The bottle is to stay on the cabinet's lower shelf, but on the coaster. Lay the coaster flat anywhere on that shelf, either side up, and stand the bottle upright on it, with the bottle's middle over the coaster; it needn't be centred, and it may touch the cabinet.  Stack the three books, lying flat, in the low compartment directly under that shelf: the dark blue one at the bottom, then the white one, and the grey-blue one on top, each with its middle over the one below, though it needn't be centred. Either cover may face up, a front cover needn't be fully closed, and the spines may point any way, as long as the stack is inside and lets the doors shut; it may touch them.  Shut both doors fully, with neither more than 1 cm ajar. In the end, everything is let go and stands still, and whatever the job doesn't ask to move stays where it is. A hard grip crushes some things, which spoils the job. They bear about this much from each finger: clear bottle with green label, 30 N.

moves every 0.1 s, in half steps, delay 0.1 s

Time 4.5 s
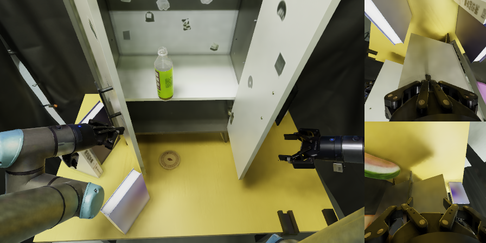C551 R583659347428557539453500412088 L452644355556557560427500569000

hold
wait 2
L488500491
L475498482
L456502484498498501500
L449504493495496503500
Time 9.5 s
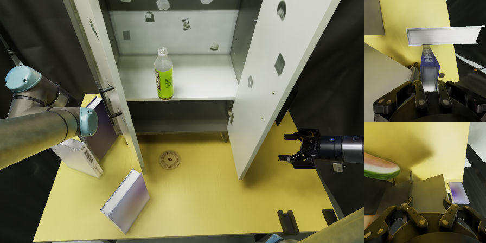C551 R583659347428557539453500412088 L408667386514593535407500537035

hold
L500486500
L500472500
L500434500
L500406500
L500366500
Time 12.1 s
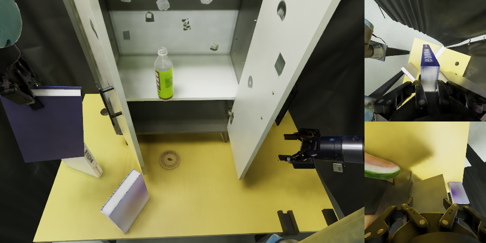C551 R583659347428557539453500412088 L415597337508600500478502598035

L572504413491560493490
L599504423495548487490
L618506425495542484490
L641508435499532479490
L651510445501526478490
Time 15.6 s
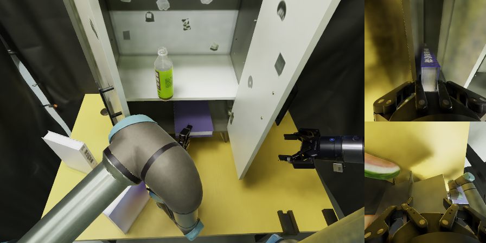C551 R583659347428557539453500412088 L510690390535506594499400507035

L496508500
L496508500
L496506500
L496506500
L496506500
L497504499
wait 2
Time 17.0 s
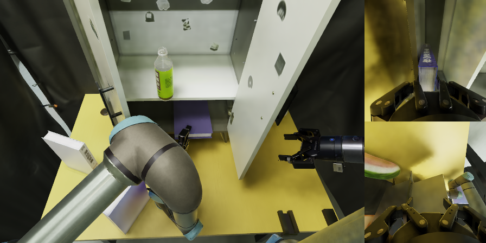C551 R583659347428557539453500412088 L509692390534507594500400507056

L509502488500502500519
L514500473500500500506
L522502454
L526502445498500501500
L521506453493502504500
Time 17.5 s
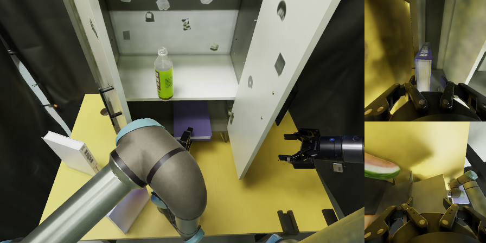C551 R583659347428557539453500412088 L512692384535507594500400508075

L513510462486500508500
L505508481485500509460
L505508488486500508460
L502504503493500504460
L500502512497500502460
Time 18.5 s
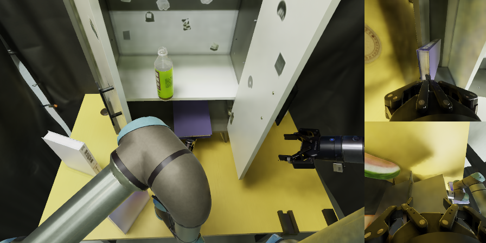C551 R583659347428557539453500412088 L514693381535518592506402517000

L499496479500500500524
L502494487500500500511
L503494501
L503494501
L501496502
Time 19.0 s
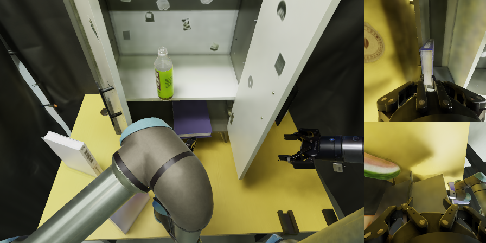C551 R583659347428557539453500412088 L514693378535519592506402518024

L500496500
hold
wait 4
L501500502500500500476
L500502504500500500476
L502504511500500500476
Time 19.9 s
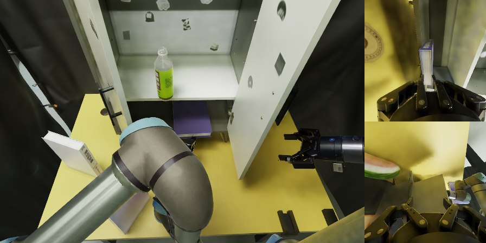C551 R583659347428557539453500412088 L514693378535518592506402517008

L501506513498500501492
L501508513
L499508514
L499502517
L500504519
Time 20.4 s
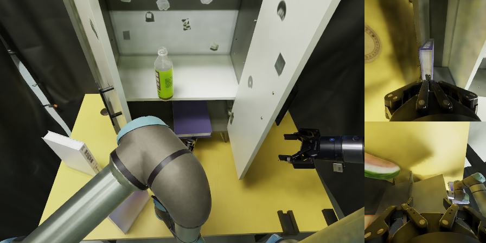C551 R583659347428557539453500412088 L514693381535519592506402518000

L499504522
L500504528
L497504534
L496504537
L496506540
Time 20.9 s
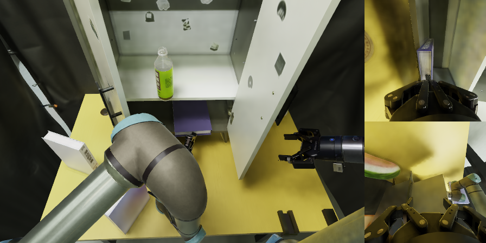C551 R583659347428557539453500412088 L514693388535519592506402518000

L496506540
L496506537
L496506533
L497506523
L498506515
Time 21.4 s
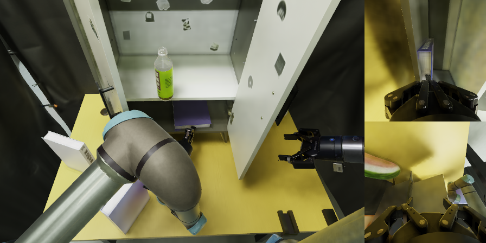C551 R583659347428557539453500412088 L514693396535519592506402518000

L499506505
L498506501
L497506499
L497506499
L498504501
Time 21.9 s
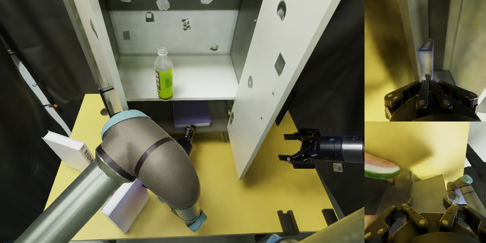C551 R583659347428557539453500412088 L514693396535519592506402518000

hold
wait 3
L501498483
L500496465
L502484433495500499500
L502472417487500498500
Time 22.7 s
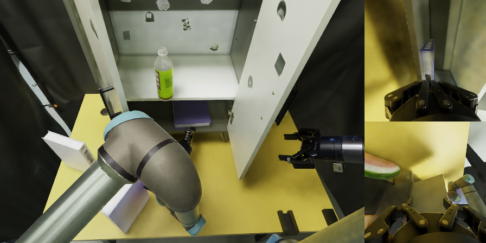C551 R583659347428557539453500412088 L513694391534520592507402519000

L499458384462500495500
L494454364441498491500
L481444351427498487540
L474442350427500487540
L454442355431508490540
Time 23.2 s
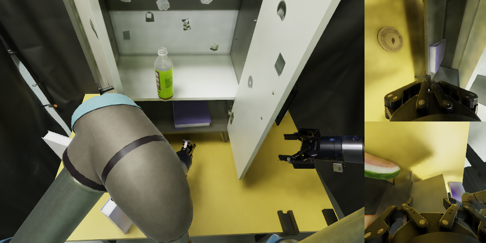C551 R583659347428557539453500412088 L510684361536555575501419559013

L441444358436516494540
L420448369445528498540
L409448375452538501535
L398446386461544500523
L394444391464546498510
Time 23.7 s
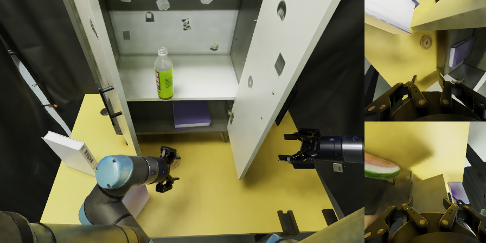C551 R583659347428557539453500412088 L493673331549580534518453586074

L385442408471540494500
L380440420473536493500
L381450457479522496500
L386456484484510500500
L377476529491498512500
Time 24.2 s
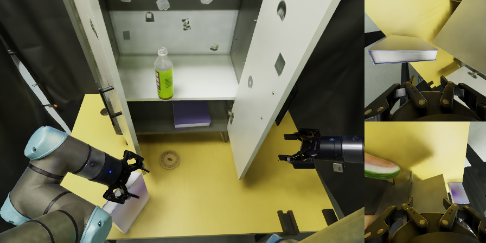C551 R583659347428557539453500412088 L466661316556583504537470588075

L368486555494494522500
L360498581497492530500
L362506584496492533500
L363508586497494534500
L364508588497494534500
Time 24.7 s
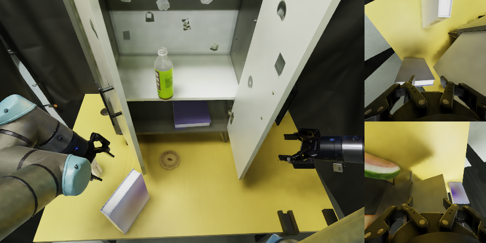C551 R583659347428557539453500412088 L435661332536593503538482591075

L362506589496494533500
L362504589496492533500
L365504587496492533500
L367502586495492531500
L386502575496494525500
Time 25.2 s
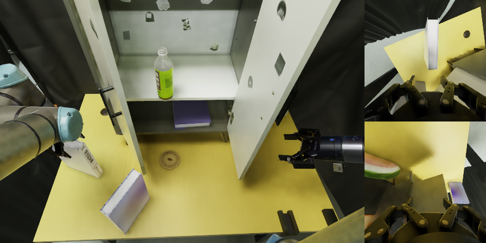C551 R583659347428557539453500412088 L404662352511599502536495593075

L402500563496496521500
L436500540499498514500
L456500528499498510500
L483500510
L491500505
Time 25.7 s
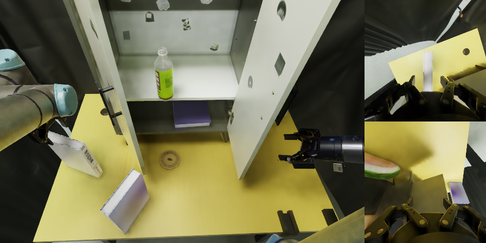C551 R583659347428557539453500412088 L389662362500600500534500594075

hold
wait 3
L501510502
L503520501
L504548502
L505564504
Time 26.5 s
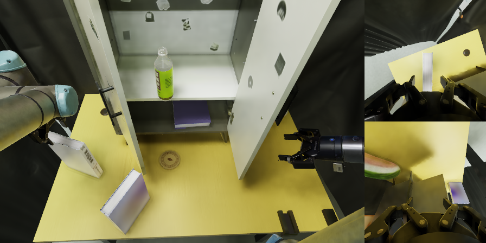C551 R583659347428557539453500412088 L389665362500600500534500594075

L504574502
L503568501
L502550499500500500460
L502534499500500500460
L502512499500500500460
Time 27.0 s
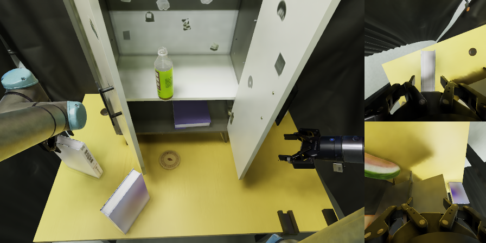C551 R583659347428557539453500412088 L389678362500600501534500594059

L502504499500500500460
L503498501500500500460
L503496501500500500465
L503488501500500500467
L503480501500500500467
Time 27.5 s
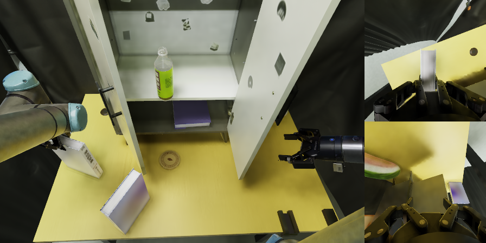C551 R583659347428557539453500412088 L389679362499600500533500594033

L502466503500500500467
L502460503
L502464503
L501474502
L501486502
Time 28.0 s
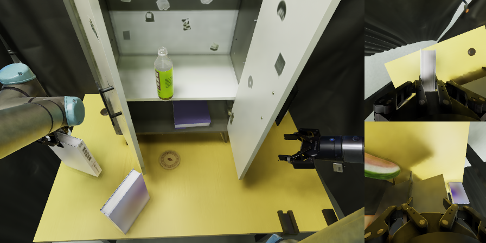C551 R583659347428557539453500412088 L389673362500600499533501594033

L501492502
L502496503
L502496503
L501496502
L501496502
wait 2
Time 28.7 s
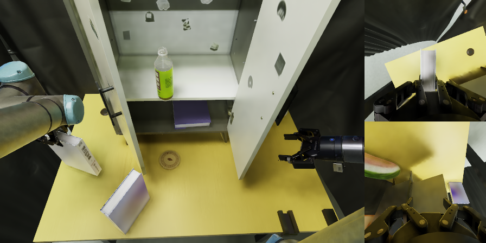C551 R583659347428557539453500412088 L390672362499600500533500594033

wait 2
L500490500
L501480497
L513456478497510499490
L527440459492518498490
L546412433487532498490
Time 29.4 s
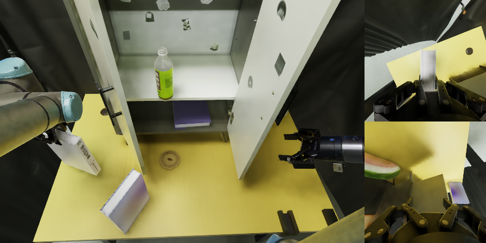C551 R583659347428557539453500412088 L392665359500600498538502592033

L555400416485538498490
L563386407481542500490
L563390402479542503490
L568386406476540507490
L569386408477540509490
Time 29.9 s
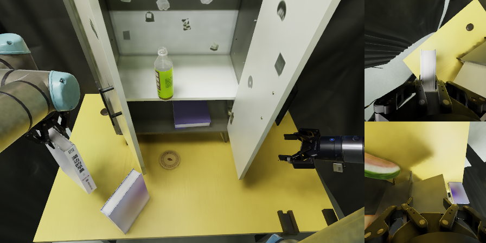C551 R583659347428557539453500412088 L406640338496598483565515575033

L576388413479534508490
L580392415483530507490
L585406428490518503490
L586418437497510499490
L600438453505496492490
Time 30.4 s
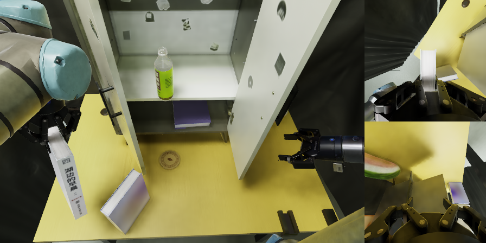C551 R583659347428557539453500412088 L424617321487596474577526558033

L608446459512486488490
L633458473520468483490
L648464480525458480490
L662478495524448479490
L662486502521442481490
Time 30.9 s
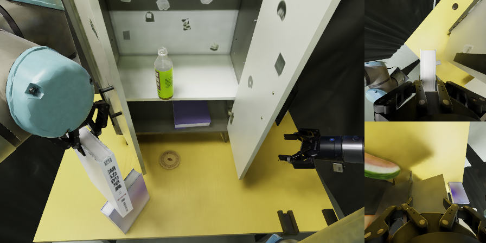C551 R583659347428557539453500412088 L455607315505599489563506578033

L652504517518442483490
L643516522514444485490
L622542541519452489490
L611558553524456493490
L594578577537462496490
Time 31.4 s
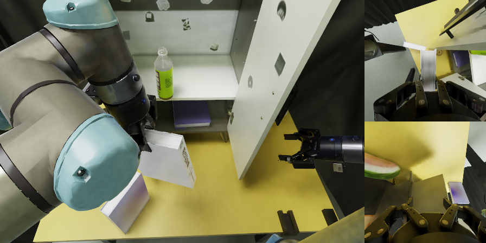C551 R583659347428557539453500412088 L486612322517598509525486596033

L592586592546466499490
L578594607557472501490
L572594613559474502490
L558594617565478503490
L553592617566480505490
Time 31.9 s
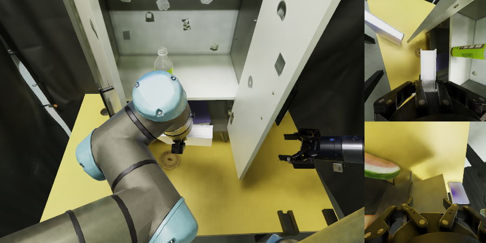C551 R583659347428557539453500412088 L504632346511584553503446584033

L542594614565484508490
L537594613562484507490
L525598609555488507490
L519602607551490507490
L511596598543494505490
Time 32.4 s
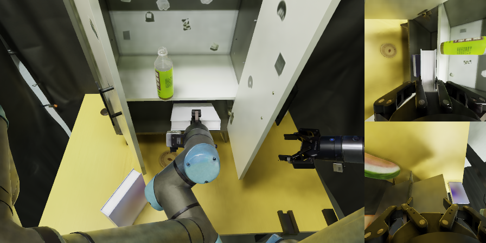C551 R583659347428557539453500412088 L513653371500550587499413550033

L507590591538496505490
L500574570534498503490
L498568555532500502490
L491560540529500502490
L492562537527500503490
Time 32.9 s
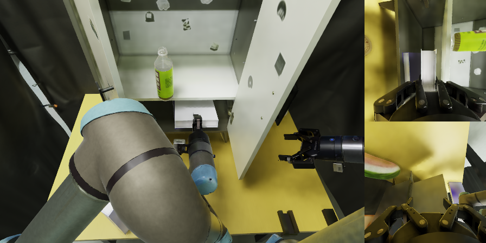C551 R583659347428557539453500412088 L514669387498524597499403524033

L492558537524498502490
L495556538523498503490
L494548534517498501490
L496544528515500502490
L495534519510500501490
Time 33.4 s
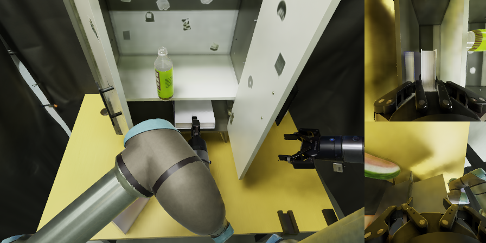C551 R583659347428557539453500412088 L514680395497507600500400507033

L496528514507500500490
L495518508
L495512503
L496506500
L497506499
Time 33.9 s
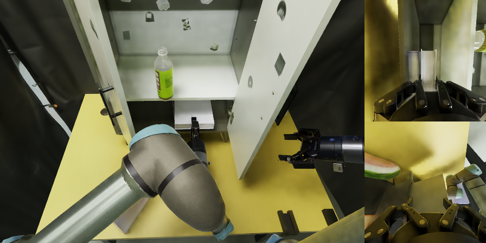C551 R583659347428557539453500412088 L513683397497504600500400504033

L497506499
L497506499
L497504499
L497504499
hold
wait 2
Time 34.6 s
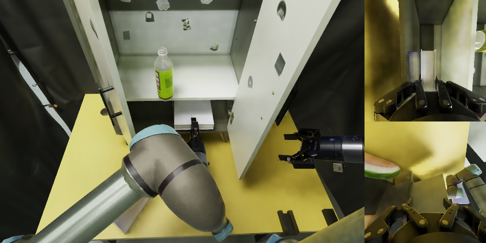C551 R583659347428557539453500412088 L513684397497504600500400504033

hold
L498500501500500500540
L500502500500500500540
L500504500500500500540
L503504501500500500533
L504502486500500500520
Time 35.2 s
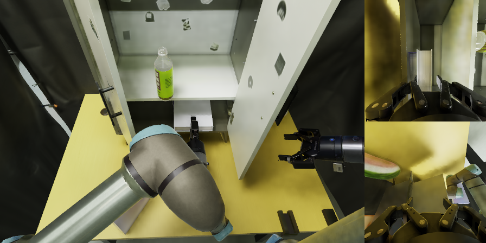C551 R583659347428557539453500412088 L513685397497504600500400504068

L504500472500500500507
L505500450
L506496440
L506500448499502498460
L505502462497502499460
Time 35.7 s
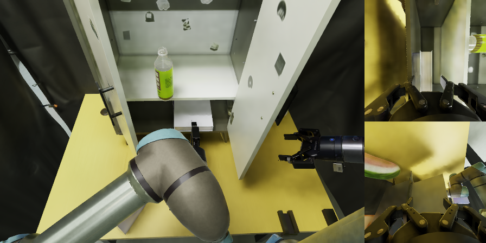C551 R583659347428557539453500412088 L513686387497504600501400504074

L503504482497500499460
L505504488497500499460
L504502502497500499460
L504502511497502499466
L503496521499500498479
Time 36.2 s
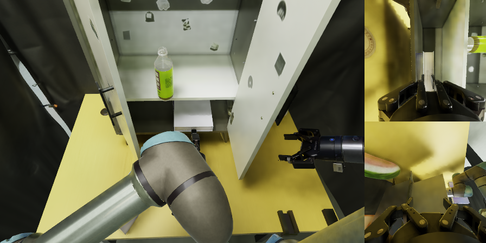C551 R583659347428557539453500412088 L513687385497507600501400507005

L501496525501500497495
L501496532
L501498537
L501500541
L501500541
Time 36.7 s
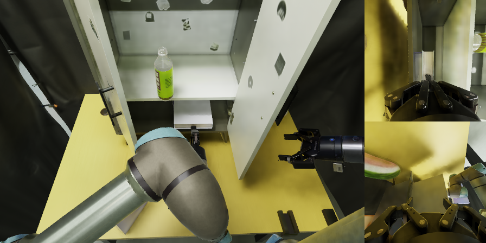C551 R583659347428557539453500412088 L513687392497507600500400507001

L500500539
L500500535
L501500525
L500500516
L500500507
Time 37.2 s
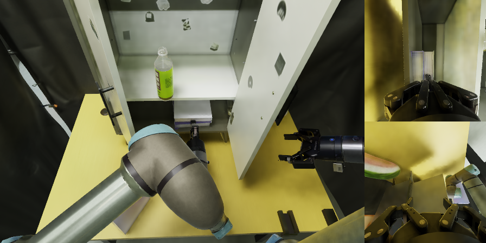C551 R583659347428557539453500412088 L513687399497507600500400507000

hold
hold
hold
L501498483
L502496464
L501486434495502499500
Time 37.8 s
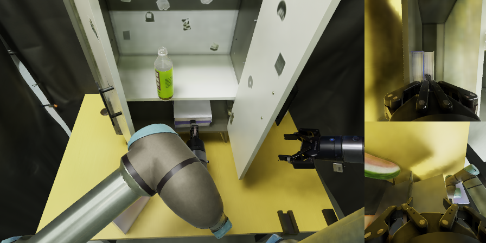C551 R583659347428557539453500412088 L513687397497507600501400507000

L499476419489504497500
L483474401466508490540
L469478393447510485540
L454478379427506476540
L451476374422502474540
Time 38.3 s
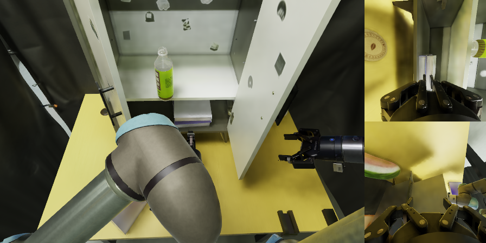C551 R583659347428557539453500412088 L508684375504537593494407537026

L443470364419496469540
L441464361421492468535
L438456356422484467523
L437450354424480470510
L431444357428474473500
